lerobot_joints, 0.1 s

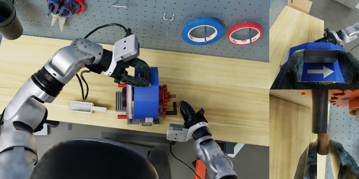R joints -2 -41 26 11 -51 -11 -10, 249 -149 73, 76 45 -47, 49 7 87, 15. L joints -56 35 -32 11 -42 44 -56, 281 -25 231, -7 -89 -44, -93 -11 36, 46. Camera 105 -19 811, 23 3 -97, 14 -99 0
{"right_j1.pos": -2.2, "right_j2.pos": -40.9, "right_j3.pos": 26.5, "right_j4.pos": 10.5, "right_j5.pos": -51.3, "right_j6.pos": -11.4, "right_j7.pos": -10.1, "right_grip.pos": 19, "left_j1.pos": -56.2, "left_j2.pos": 35.2, "left_j3.pos": -32.5, "left_j4.pos": 11.0, "left_j5.pos": -41.7, "left_j6.pos": 43.9, "left_j7.pos": -55.6, "left_grip.pos": 56}

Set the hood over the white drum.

{"right_j1.pos": -2.2, "right_j2.pos": -40.9, "right_j3.pos": 26.5, "right_j4.pos": 10.5, "right_j5.pos": -51.3, "right_j6.pos": -11.4, "right_j7.pos": -10.1, "right_grip.pos": 11, "left_j1.pos": -56.6, "left_j2.pos": 34.9, "left_j3.pos": -33.1, "left_j4.pos": 13.1, "left_j5.pos": -40.6, "left_j6.pos": 43.4, "left_j7.pos": -55.9, "left_grip.pos": 1}
